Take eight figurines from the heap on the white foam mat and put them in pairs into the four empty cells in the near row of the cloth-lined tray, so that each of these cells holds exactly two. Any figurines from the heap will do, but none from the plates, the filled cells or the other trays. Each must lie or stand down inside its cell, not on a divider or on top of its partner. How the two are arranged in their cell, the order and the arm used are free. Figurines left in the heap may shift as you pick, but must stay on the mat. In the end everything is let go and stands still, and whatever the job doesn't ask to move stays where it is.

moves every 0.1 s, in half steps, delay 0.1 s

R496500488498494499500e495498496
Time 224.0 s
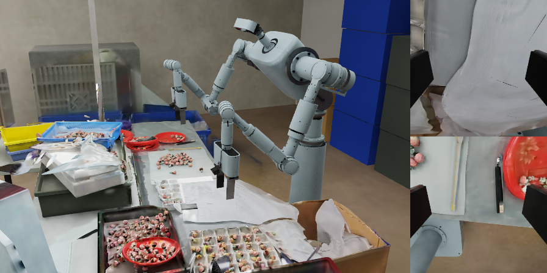C520 R464677794505600501465501594088e500658837 L518685597498600500465499594088e581664615

R488506453496478500500e485494482
R479508407490456503500e472486466
R476510368486438503500e460478453
R480508341485426505500e453470442
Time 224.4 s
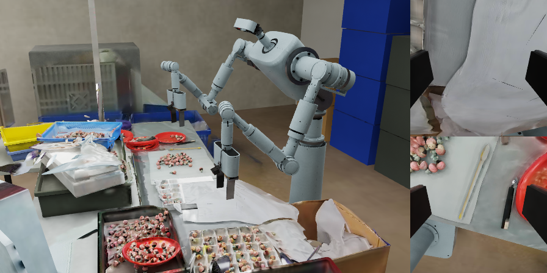C520 R459678775503600494437506578088e495655831 L518685597498600500465499594088e581664615

R491506328486420508500e448462434
R502508326488418510500e448456434
R513508338490422511500e453454436
R518510359491432512500e461454439
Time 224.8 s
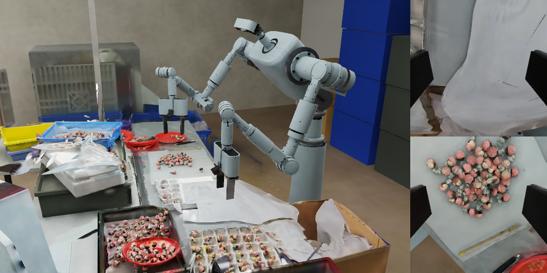C520 R459679738502599485403506525088e485647819 L518685597498600500465499594088e581664615

R518510387494442511500e468458448
R517512419499456508500e477466459
R508508454500476504500e486478474
R502504484501492503500e495494490
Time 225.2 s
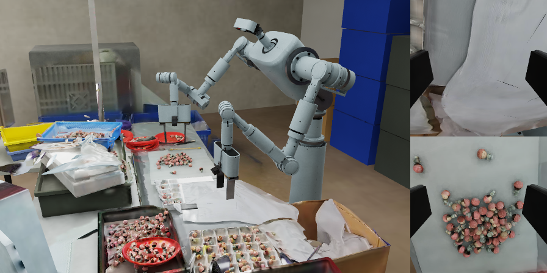C520 R462680720502598482400500493088e479640810 L518685597498600500465499594088e581664615

R501504498
R502506501
R502506501
R502504501
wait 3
R514526509499504502500e504510523
R553584530497510503500e515530576
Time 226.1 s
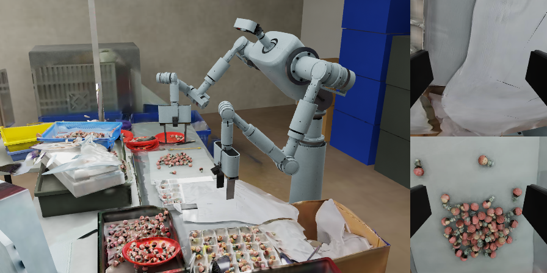C520 R463682718500598481400498492088e480640813 L518685597498600500465499594088e581664615

R600622552494510500500e523538611
R599600556498506495500e523528594
R547544528e511512538
R508508507
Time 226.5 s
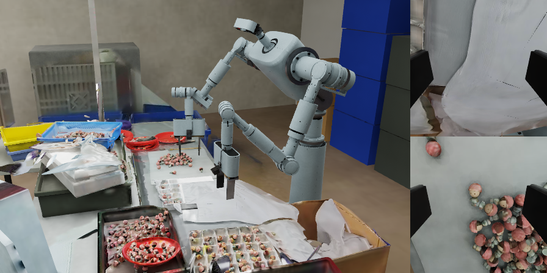C520 R479701727501598479400501497088e483645827 L518685597498600500465499594088e581664615

hold
hold
hold
R500504500500500500460
R501506498500500500460
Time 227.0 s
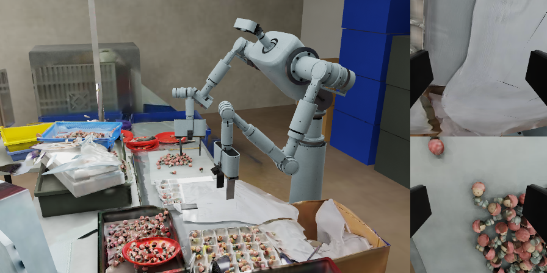C520 R480701727501598479400501497079e483646827 L518685597498600500465499594088e581664615

R501506498500500500460e519520494
R498504499500500500470e522524493
R501504498500500500485
R503504499
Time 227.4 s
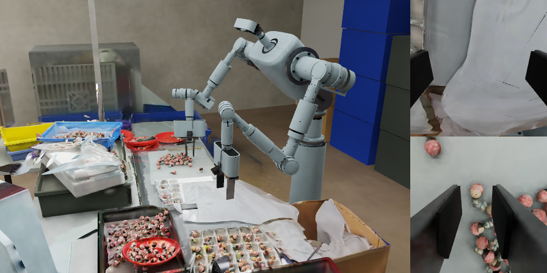C520 R479702727501598479400500498027e485648826 L518685597498600500465499594088e581664615

R501504498
R499506497
R501506498e511512498
R501504498e513512499
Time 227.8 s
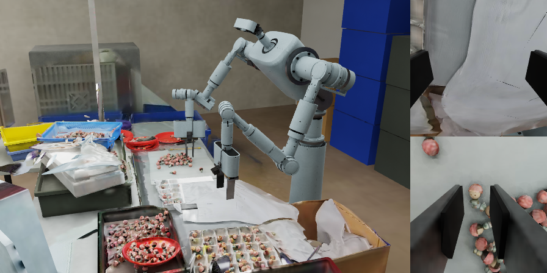C520 R479703726500598479400500497024e486649826 L518685597498600500465499594088e581664615

R501504498
R500504500
R501504498
hold
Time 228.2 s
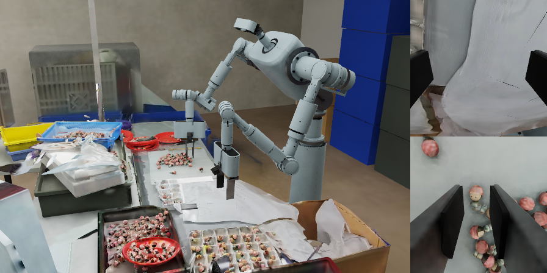C520 R479703726501598479400500497024e487650825 L518685597498600500465499594088e581664615

hold
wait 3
R500520496e501502503
R499558485e504504500
R500566487e504504500
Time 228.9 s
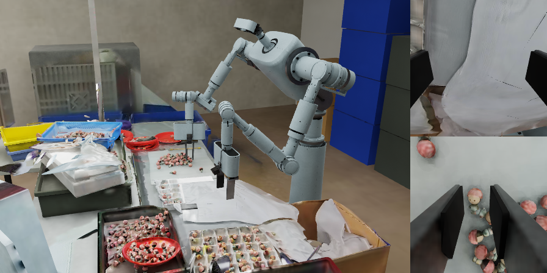C520 R479707725500598479400500497024e487650825 L518685597498600500465499594088e581664615

R501534498e502502501
R500508500
hold
hold
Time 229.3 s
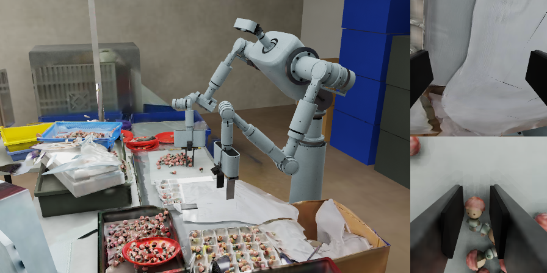C520 R479714724501598479400500497024e488651825 L518685597498600500465499594088e581664615

hold
R500500500500500500495
R500500500500500500495
R500500500500500500495
R500500500500502500495
R500500500500500500495
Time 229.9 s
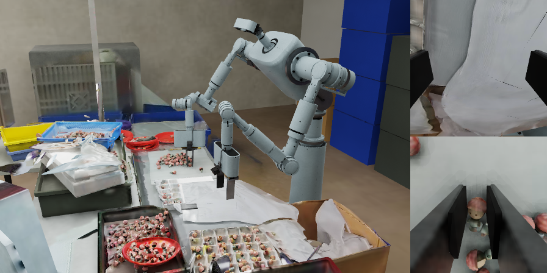C520 R479714724501598479400500497017e488651825 L518685597498600500465499594088e581664615

R500500500500500500495
R500500500500502500495
R500488500500500500507
R500476500
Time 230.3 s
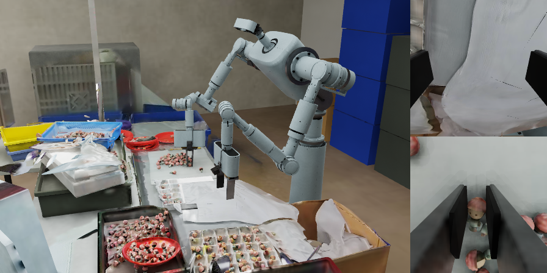C520 R479714724500598479400500497017e488651825 L518685597498600500465499594088e581664615

R498472499
R499472497
R501484498e508508495
R498486493e510510489
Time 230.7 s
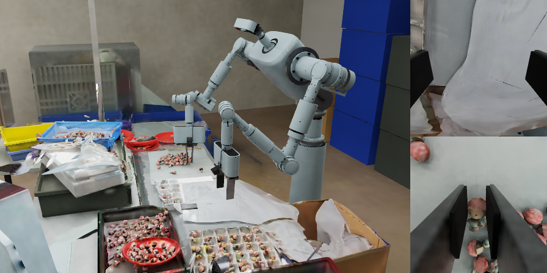C520 R478708723500598479400500497017e486649824 L518685597498600500465499594088e581664615

R499478487
R499476485
R497476486
R497476486
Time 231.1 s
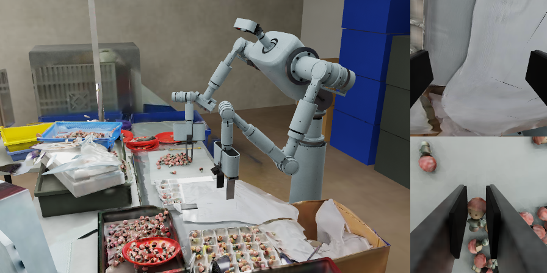C520 R478703721500598479400500497017e487650820 L518685597498600500465499594088e581664615

R497476486
R499486491
R499496497
hold
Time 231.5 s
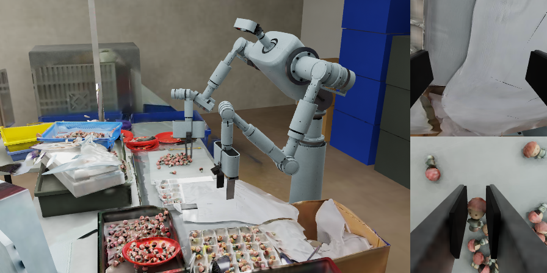C520 R478700719500598479400500497017e485648818 L518685597498600500465499594088e581664615

hold
R500500487496500499500e501502496
R498502454488498498500e504502484
R493502416480498497500e505502468
R489498381474496495500e507502452
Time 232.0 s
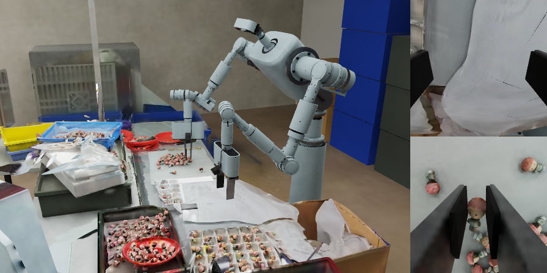C520 R477701712502596473400501497017e486649815 L518685597498600500465499594088e581664615

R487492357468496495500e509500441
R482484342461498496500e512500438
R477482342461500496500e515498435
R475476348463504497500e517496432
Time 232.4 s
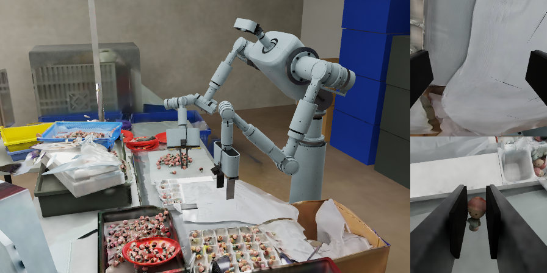C520 R473698675506583445400503494015e489649802 L518685597498600500465499594088e581664615

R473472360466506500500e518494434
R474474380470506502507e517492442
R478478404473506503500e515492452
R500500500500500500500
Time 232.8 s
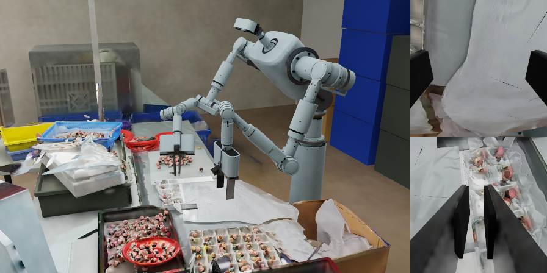C520 R467693651502569428400501498012e492647791 L518685597498600500465499594088e581664615

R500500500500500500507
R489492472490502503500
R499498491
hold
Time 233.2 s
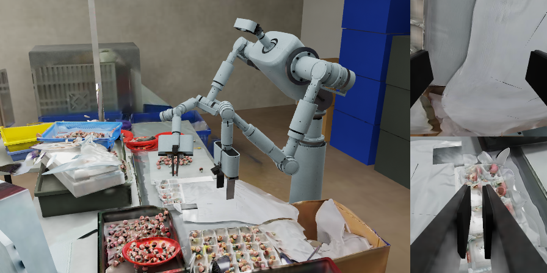C520 R466691648501567425400500499010e492647789 L518685597498600500465499594088e581664615

hold
hold
R502502511508500501532
R504502525516498504532
R503500527517496506515
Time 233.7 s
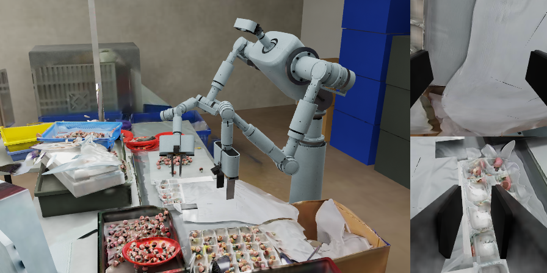C520 R467692650501570429400500498034e491646789 L518685597498600500465499594088e581664615

R503500527517498506500
R505500527518498504500
R504502525518498504500
R504502525515498506500
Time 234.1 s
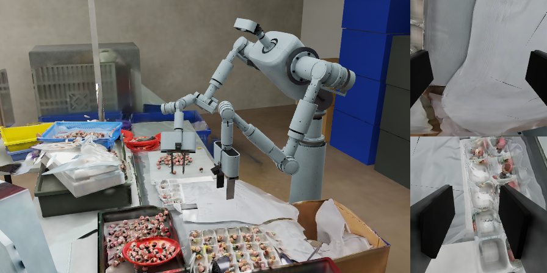C520 R468692656500579439400497496042e488642788 L518685597498600500465499594088e581664615

R505502527515496506500
R501500515509498503500
R500502513509500503500
R504506523516498504500
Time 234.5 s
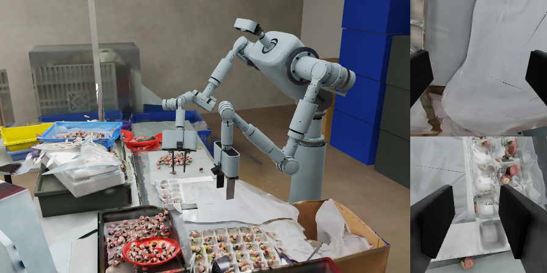C520 R469693661498585447400494493042e485639787 L518685597498600500465499594088e581664615

R505504527518498504500
R503504527518498504500
R501502513509498503500
R502502511508498503500
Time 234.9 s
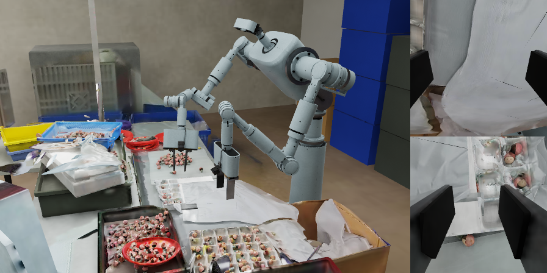C520 R469695666496591458401492491042e484635785 L518685597498600500465499594088e581664615

R504506523514498503500
R506506525518498504500
R504506525517498506500e504494482
R503504516509498503500e508502490
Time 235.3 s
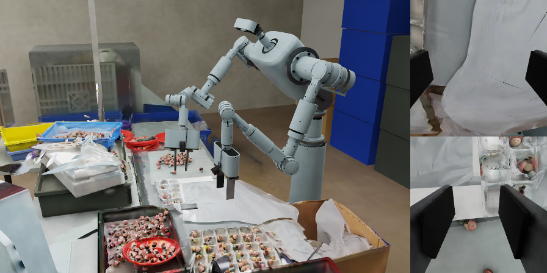C520 R470696671494595468401490488042e483633782 L518685597498600500465499594088e581664615

R503506514508498503500
R504508518512498502500
R504506518512498502500
R502506518511500504500
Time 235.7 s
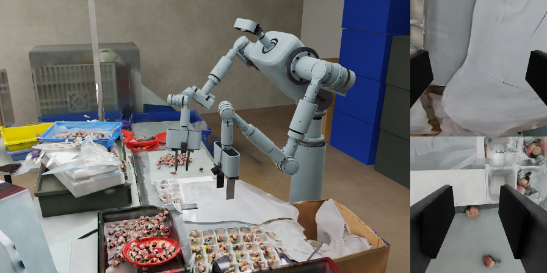C520 R471698676492597477402489486042e484632780 L518685597498600500465499594088e581664615

R503504514509500503500
R502504511509498503500
R501504509506498502500
R501502509506500500500
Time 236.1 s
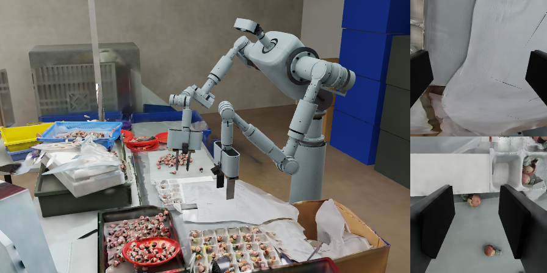C520 R472699678490598483402487484042e484630778 L518685597498600500465499594088e581664615

R502504511506500500500
R502504507506498502500
R501504509506498502500
R502504507504500501500
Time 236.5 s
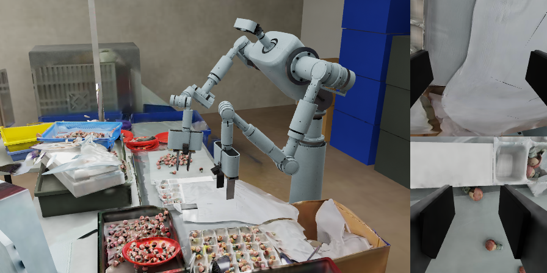C520 R472700681490599487402487483042e484630777 L518685597498600500465499594088e581664615

R502504507504500501500
R502502507504500501500
R500502504504500501500
R500502504
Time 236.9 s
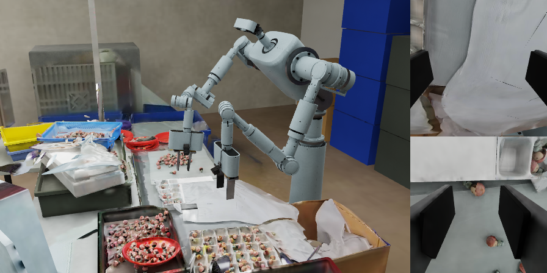C520 R472700682489599490402487482042e484629776 L518685597498600500465499594088e581664615

R500502504504500501500
R500502504e509504493
R501502503502500501500e508506496
R501500503502498501500
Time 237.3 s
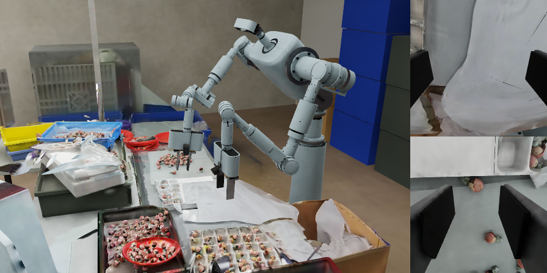C520 R472700683487599492403486482042e485629775 L518685597498600500465499594088e581664615

R500502504
R500502504504500501500
R500502504
R501502503503500499500
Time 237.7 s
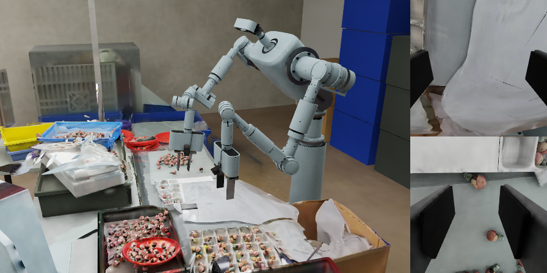C520 R472701684487599495403486481042e485629775 L518685597498600500465499594088e581664615

R500502504
R501502503502500501500
R501500503
hold
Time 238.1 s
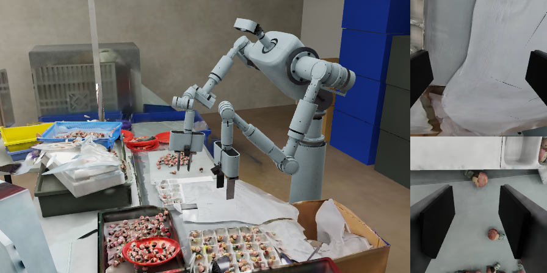C520 R472702685487599496403486481042e485629774 L518685597498600500465499594088e581664615

hold
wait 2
R499506497501500498500
R498510495501500496500
R497510497502500494500
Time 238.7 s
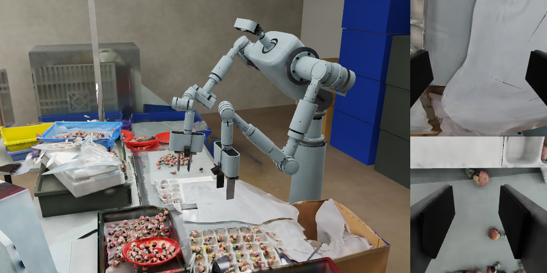C520 R472703685488599497403487481042e486629774 L518685597498600500465499594088e581664615

R498508495
R498506495501502496500
R498506495
R499506497501500496500
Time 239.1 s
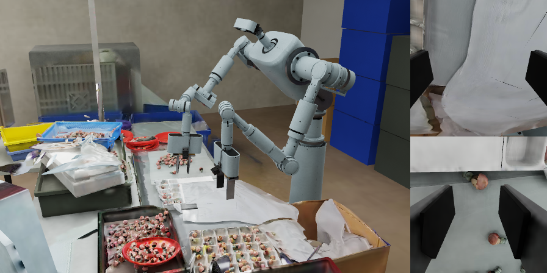C520 R472704684491600498402491482042e486628772 L518685597498600500465499594088e581664615

R499506497
R499506497
R501506498
R499504497499500497500
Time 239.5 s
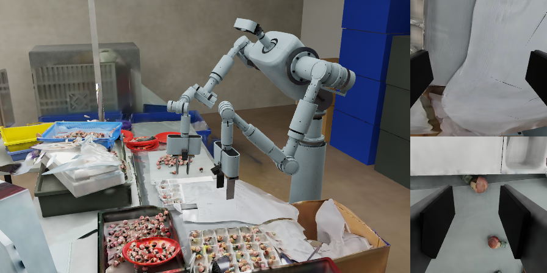C520 R471706683492600499402492482042e487628771 L518685597498600500465499594088e581664615

hold
R500504500
R500506500
R500504500
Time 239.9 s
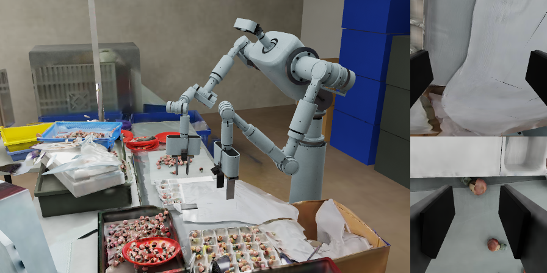C520 R471706683493600498402493482042e487628771 L518685597498600500465499594088e581664615

R500504500
R501504498
hold
R500504500
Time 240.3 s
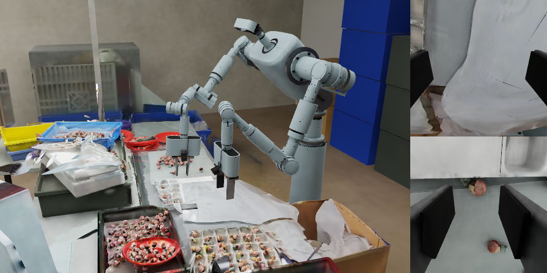C520 R471707683493600498402493482042e487628770 L518685597498600500465499594088e581664615

R500506500
R500504500
R500504500
hold
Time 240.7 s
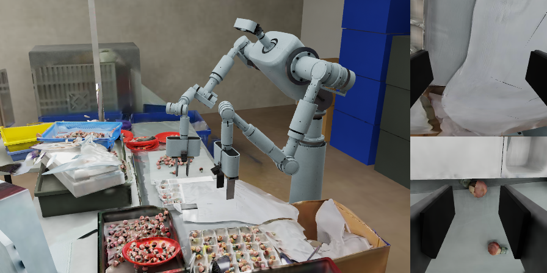C520 R471708683493600498402493482042e487628770 L518685597498600500465499594088e581664615

hold
hold
hold
R499500502499490502481
R497500503497480501481
